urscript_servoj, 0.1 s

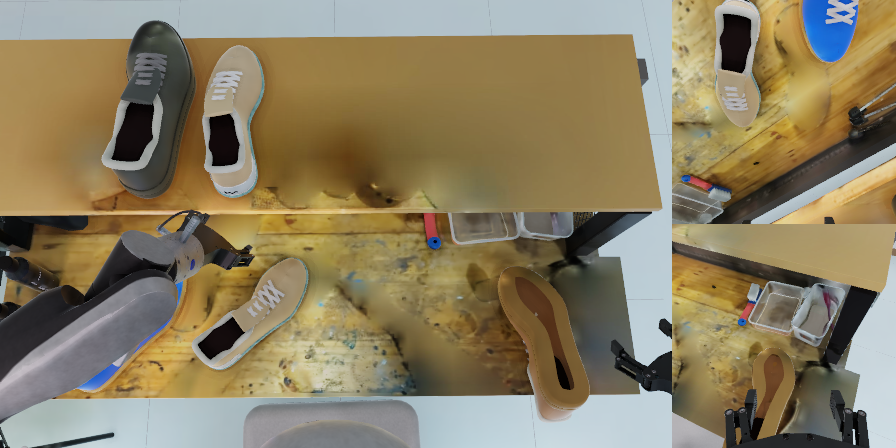R joints -68 43 108 -123 53 59 67, 249 -433 274, 75 30 -58, 37 -93 0, 69. L joints -154 49 123 -111 24 -63 -37, 399 149 290, 43 -19 -88, 59 80 11, 69. Camera 151 -7 1118, 31 -1 -95, -1 -100 0
servoj([-1.1813, 0.7432, 1.8868, -2.1543, 0.9286, 1.0283, 1.1723]) # right
rq_move(0) # right
servoj([-2.6846, 0.8529, 2.1512, -1.9387, 0.4186, -1.1007, -0.6480]) # left
rq_move(2) # left

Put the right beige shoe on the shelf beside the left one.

servoj([-2.5031, 0.9694, 2.1928, -2.1415, 0.6179, -1.0683, -0.5660]) # left
rq_move(0) # left
